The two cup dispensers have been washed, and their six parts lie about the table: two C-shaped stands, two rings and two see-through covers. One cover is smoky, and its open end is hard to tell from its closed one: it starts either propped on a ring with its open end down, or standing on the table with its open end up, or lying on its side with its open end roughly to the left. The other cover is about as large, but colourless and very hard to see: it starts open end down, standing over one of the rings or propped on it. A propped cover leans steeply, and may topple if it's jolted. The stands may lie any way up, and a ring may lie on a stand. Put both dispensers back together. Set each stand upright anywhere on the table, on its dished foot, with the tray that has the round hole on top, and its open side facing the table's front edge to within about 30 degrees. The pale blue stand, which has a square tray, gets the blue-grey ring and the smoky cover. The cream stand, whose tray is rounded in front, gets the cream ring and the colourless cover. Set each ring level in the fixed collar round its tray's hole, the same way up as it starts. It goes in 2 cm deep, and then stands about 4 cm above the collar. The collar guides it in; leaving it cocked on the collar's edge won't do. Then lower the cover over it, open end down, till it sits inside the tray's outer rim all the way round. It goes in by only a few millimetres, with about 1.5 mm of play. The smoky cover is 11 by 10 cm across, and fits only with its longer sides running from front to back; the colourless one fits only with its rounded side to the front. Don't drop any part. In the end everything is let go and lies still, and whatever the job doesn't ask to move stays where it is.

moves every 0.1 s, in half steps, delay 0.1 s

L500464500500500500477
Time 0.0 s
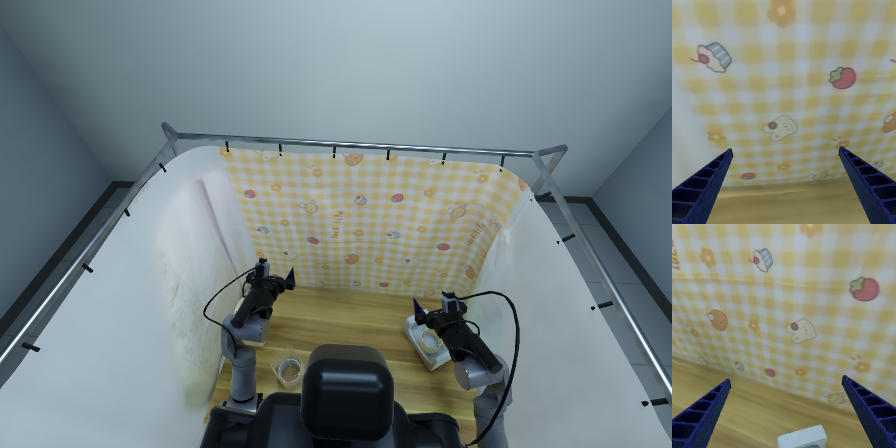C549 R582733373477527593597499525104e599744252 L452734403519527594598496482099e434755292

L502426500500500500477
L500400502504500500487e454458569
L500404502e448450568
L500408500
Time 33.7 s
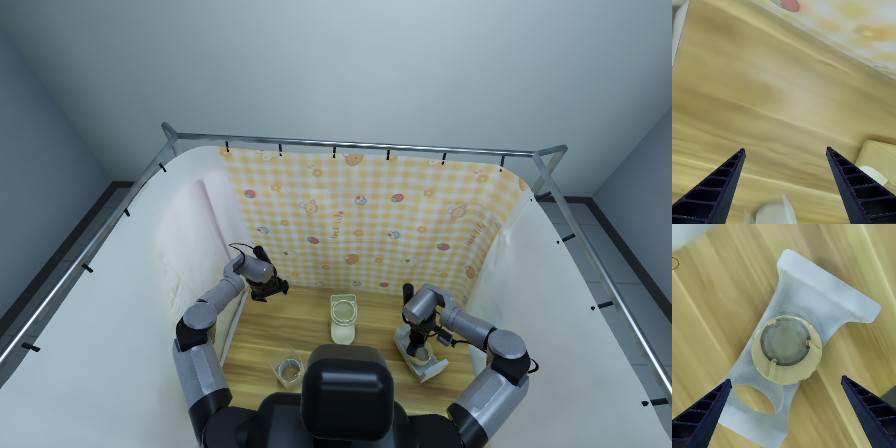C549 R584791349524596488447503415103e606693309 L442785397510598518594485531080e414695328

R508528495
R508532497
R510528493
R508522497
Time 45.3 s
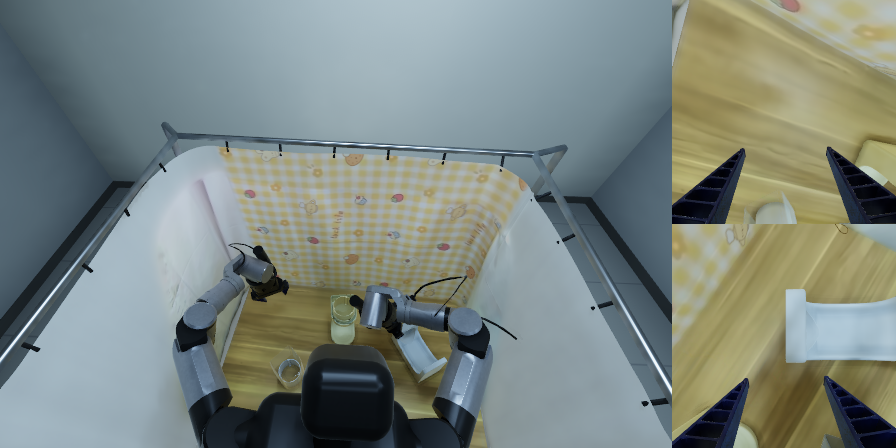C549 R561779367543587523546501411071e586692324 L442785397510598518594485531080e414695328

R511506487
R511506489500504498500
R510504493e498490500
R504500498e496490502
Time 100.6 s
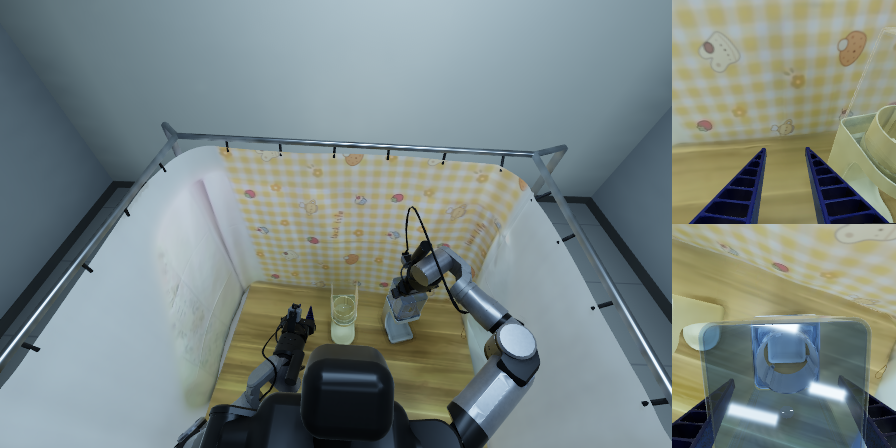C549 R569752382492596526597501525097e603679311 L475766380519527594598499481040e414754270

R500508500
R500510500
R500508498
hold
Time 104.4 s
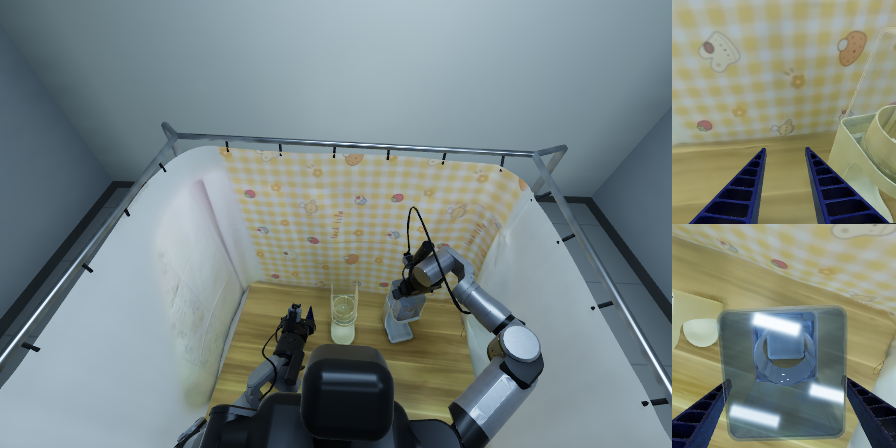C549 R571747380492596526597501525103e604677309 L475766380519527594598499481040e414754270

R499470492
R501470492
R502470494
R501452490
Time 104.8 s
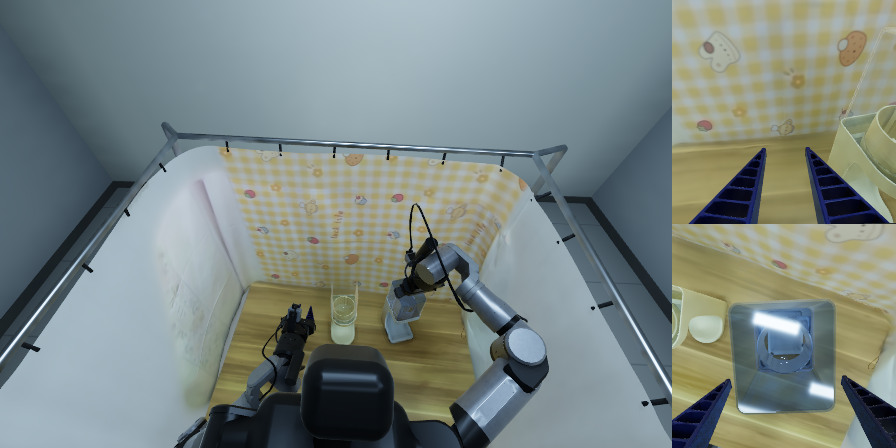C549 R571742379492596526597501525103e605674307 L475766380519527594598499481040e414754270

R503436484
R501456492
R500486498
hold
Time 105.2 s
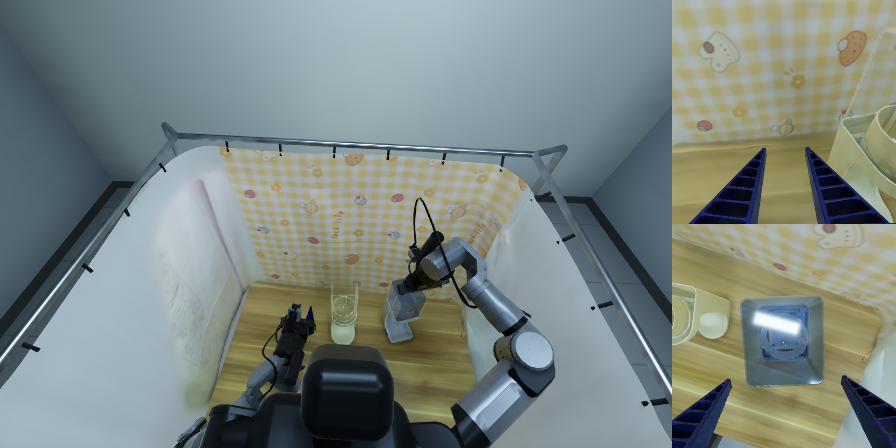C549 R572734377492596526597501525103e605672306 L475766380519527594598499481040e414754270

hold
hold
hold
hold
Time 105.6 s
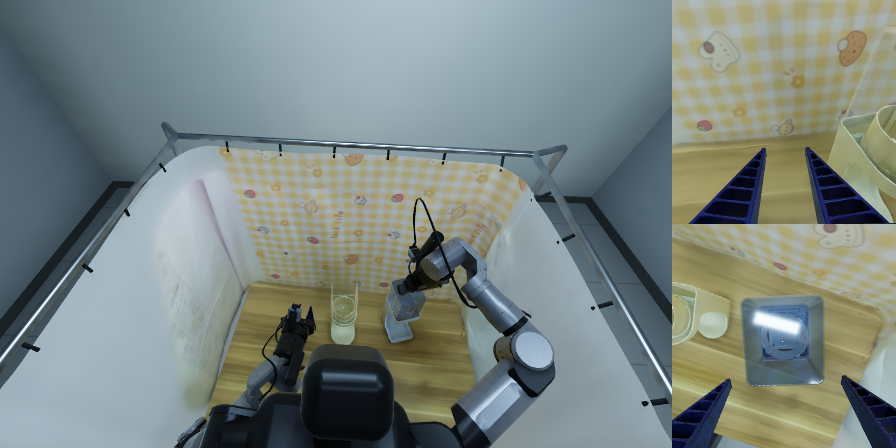C549 R571734377492596526597501525103e605672306 L475766380519527594598499481040e414754270

hold
hold
hold
hold
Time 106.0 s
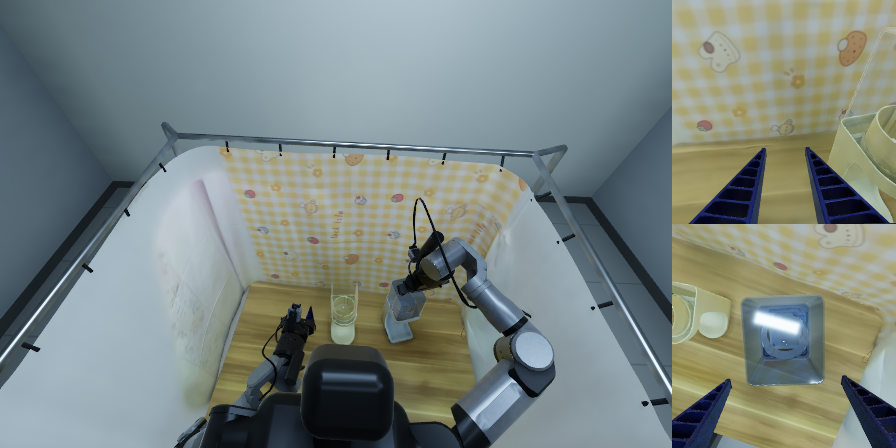C549 R571734377492596526597501525103e605672306 L475766380519527594598499481040e414754270

hold
hold
hold
hold
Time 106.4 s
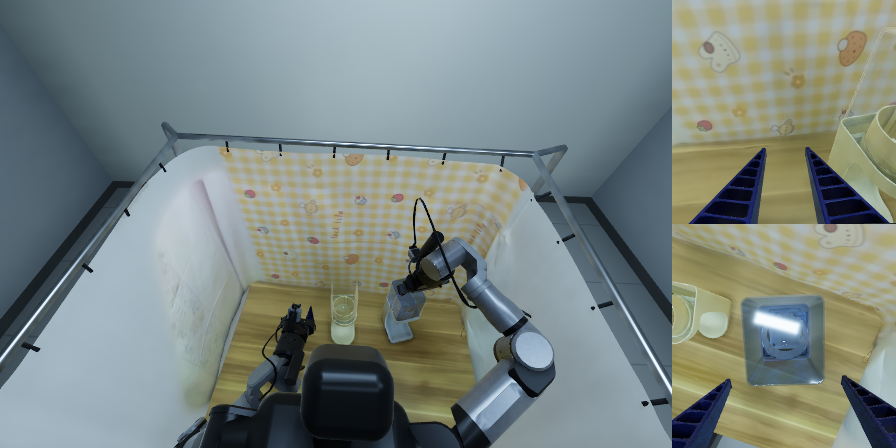C549 R571734377492596526597501525103e605672306 L475766380519527594598499481040e414754270

done
